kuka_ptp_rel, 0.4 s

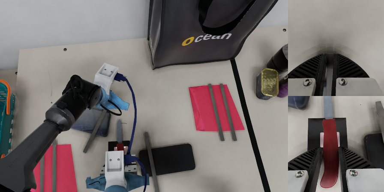R joints 77 110 -63 -44 51 111, 204 32 17, 53 -3 -85, -6 -100 -1, 27. L joints -32 119 -88 1 48 -4, 410 52 19, 24 -12 -96, -46 -89 0, 12. Camera 164 -40 733, 33 -3 -94, -11 -99 -1

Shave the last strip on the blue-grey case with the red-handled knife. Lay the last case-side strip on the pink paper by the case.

R: PTP_REL {A1 -11.33, A2 -18.80, A3 10.95, A4 4.67, A5 -8.81, A6 -32.68}
R: GRIP(0.0)
L: PTP_REL {A1 -0.42, A2 -14.71, A3 9.08, A4 2.64, A5 -12.05, A6 -2.03}
L: GRIP(6.7)
